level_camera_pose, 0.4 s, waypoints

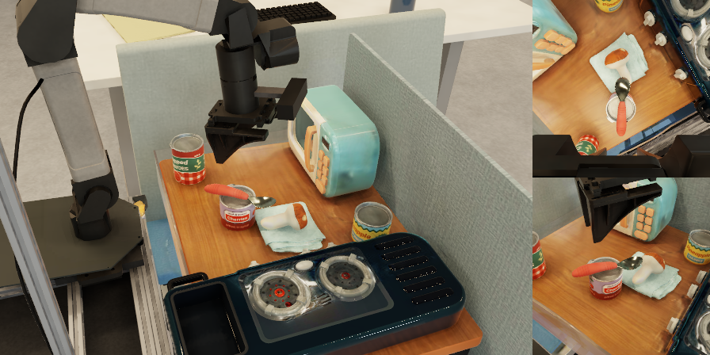R -66 536 760, 10 99 -4, -28 -1 -96, 43. Camera 692, 1 62 79, 100 -1 0
R484634440510599496472499404043

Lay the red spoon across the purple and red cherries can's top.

done
